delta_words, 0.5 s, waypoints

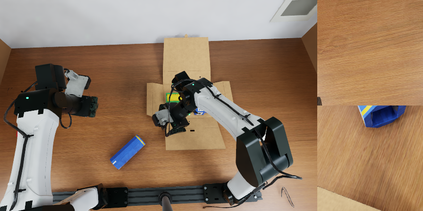R 15 685 186, -58 75 -32, -42 7 91, 78. L -266 596 240, 4 93 36, 99 2 -14, 77. Camera 797, -1 93 37, 100 1 0

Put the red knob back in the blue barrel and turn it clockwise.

R left 69 down 23 near 13 tipaway 1 ccw 20 tipleft 5 open 1 L left 164 down 8 near 31 tipnear 8 ccw 32 tipright 1 open 1
